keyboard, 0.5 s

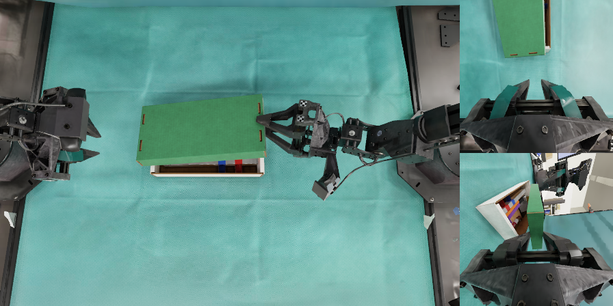R 78 588 173, -95 23 21, -18 -96 21, 30. L -243 578 133, 42 91 -1, -1 -1 -100, 28. Camera 684, 2 98 20, 100 -2 0

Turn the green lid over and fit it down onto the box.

R> d2 s11 x30 L> x1
